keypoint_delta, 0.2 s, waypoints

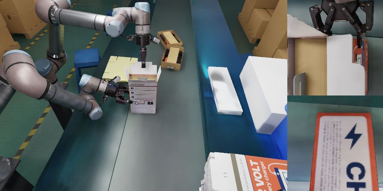R -69 850 822, 90 42 -5, 5 0 100, 69. L 2 644 882, 3 91 -40, 3 40 92, 55. Camera 961, 0 71 70, 100 0 0

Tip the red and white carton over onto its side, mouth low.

R500500500502500540498500460 L504488491489499495489503503
